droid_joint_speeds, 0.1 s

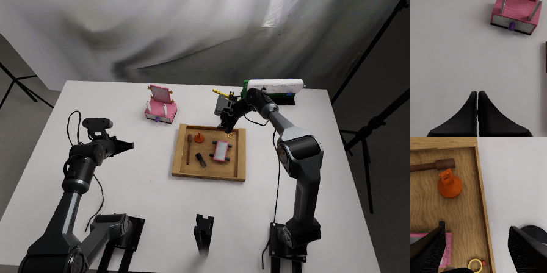R joints 18 119 -96 30 53 -77, 434 -49 128, 14 48 -86, 98 -17 7, 60. L joints 11 58 -42 1 42 -2, 255 324 227, 62 6 -78, 10 -100 -1, 0. Camera -119 -6 930, 51 2 -86, 5 -100 0

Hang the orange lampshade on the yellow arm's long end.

[0.23, 0.13, 0.09, 0.06, -0.22, 0.07, 0.40, 0.00, 0.00, 0.00, 0.00, 0.00, 0.00, 1.00]
